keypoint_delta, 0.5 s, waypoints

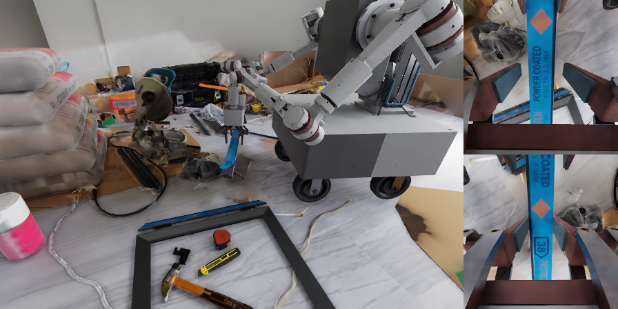R 23 467 1055, -1 98 -19, -99 1 11, 38. L 14 476 969, 3 97 24, 99 0 -11, 65. Camera 733, 0 49 87, 100 0 0

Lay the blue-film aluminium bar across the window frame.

R500500500462500504538500496 L500500500448500506554500494
